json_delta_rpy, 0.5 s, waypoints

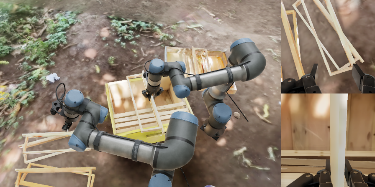R 376 -49 263, 6 1 -100, -53 -85 -4, 23. L 548 431 337, 32 16 -94, 45 -89 0, 57. Camera -124 580 1349, 42 -44 -79, -73 -69 0

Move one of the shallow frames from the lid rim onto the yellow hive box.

{"right": {"position": {"x": 0.6, "y": 0.8, "z": 10.0}, "grip": 0.42}, "left": {"position": {"x": -0.1, "y": 0.0, "z": 0.2}, "grip": 0.64}}
